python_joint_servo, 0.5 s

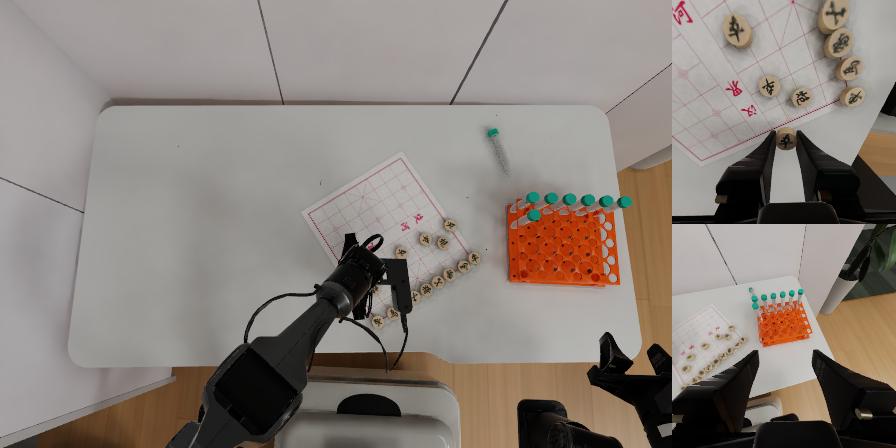R joints -19 24 -34 2 56 -2, 164 -351 272, 72 -17 -67, -24 -97 -2, 67. L joints -39 122 -77 -2 52 47, 288 55 46, -1 2 -100, -100 -9 1, 25. Camera 210 92 938, 22 0 -98, -1 -100 0
right.servo_j([-0.338, 0.427, -0.602, 0.040, 0.971, -0.043])
right.gripper.move(0.067)
left.servo_j([-0.678, 2.137, -1.342, -0.034, 0.901, 0.826])
left.gripper.move(0.025)

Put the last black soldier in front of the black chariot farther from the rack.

right.gripper.move(0.068)
left.servo_j([-0.697, 2.155, -1.312, -0.040, 0.851, 0.811])
left.gripper.move(0.000)
